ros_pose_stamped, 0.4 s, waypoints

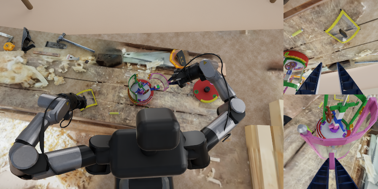R 411 -168 161, -6 70 -71, 94 28 19, 10. L 307 357 221, 31 -15 -94, 50 87 3, 32. Camera -14 33 1271, 30 -2 -95, -5 -100 1
right_pose: {position: {x: 0.4109, y: -0.1683, z: 0.1614}, orientation: {x: -0.524, y: -0.764, z: -0.291, w: 0.241}}
right_gripper: {position: 0.0101}
left_pose: {position: {x: 0.3071, y: 0.3573, z: 0.2206}, orientation: {x: 0.257, y: 0.950, z: -0.033, w: 0.172}}
left_gripper: {position: 0.0320}

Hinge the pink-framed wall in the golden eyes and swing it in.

right_pose: {position: {x: 0.4347, y: -0.1082, z: 0.1587}, orientation: {x: -0.562, y: -0.734, z: -0.239, w: 0.296}}
right_gripper: {position: 0.0000}
left_pose: {position: {x: 0.3071, y: 0.3573, z: 0.2206}, orientation: {x: 0.257, y: 0.950, z: -0.033, w: 0.171}}
left_gripper: {position: 0.0319}
